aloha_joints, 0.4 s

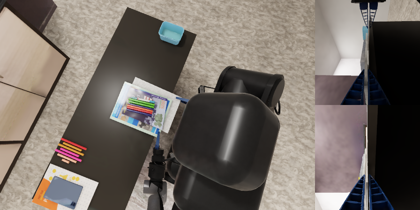R joints 32 -15 22 -58 -13 -75 -4, 150 -226 2, 100 7 0, 0 0 -100, 7. L joints -18 34 -86 -61 -158 63 0, 179 -1 5, 29 -96 3, 0 -3 -100, 6. Camera 179 14 984, 7 -16 -98, -93 -37 0
[-0.306, 0.600, -1.503, -1.061, -2.750, 1.108, 0.004, 0.06, 0.554, -0.261, 0.387, -1.004, -0.231, -1.315, -0.065, 0.07]

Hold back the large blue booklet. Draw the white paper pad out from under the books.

[-0.309, 0.538, -1.509, -0.943, -2.753, 1.207, -0.025, 0.00, 0.555, -0.263, 0.387, -1.009, -0.231, -1.312, -0.066, 0.00]
